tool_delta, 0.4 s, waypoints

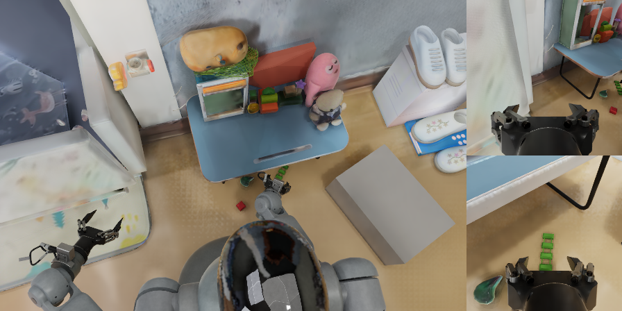R 184 1462 414, 24 80 55, 91 1 -41, 76. L -437 1155 203, 23 60 77, 96 0 -28, 97. Camera 1545, -1 94 34, 100 1 0

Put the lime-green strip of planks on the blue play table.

R482500572500500500499
